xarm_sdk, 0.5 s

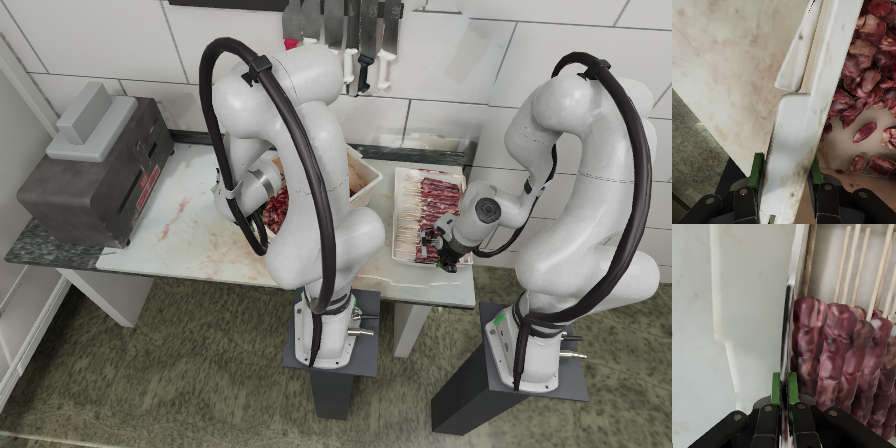R 252 -79 50, 10 14 -99, 99 12 11, 8. L 269 526 154, 1 -2 -100, 89 -46 2, 39. Camera -441 196 1189, 58 6 -81, 11 -99 1
right.set_servo_cartesian([252.4, -79.0, 50.0, 173.4, -7.0, 98.0])
right.set_gripper_position(78)
left.set_servo_cartesian([269.1, 525.8, 154.5, 178.9, 0.6, 62.6])
left.set_gripper_position(370)

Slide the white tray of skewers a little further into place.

right.set_servo_cartesian([289.7, -96.7, 37.0, 173.4, -7.2, 103.1])
right.set_gripper_position(0)
left.set_servo_cartesian([245.3, 441.6, 149.7, 183.6, 3.4, 74.3])
left.set_gripper_position(0)
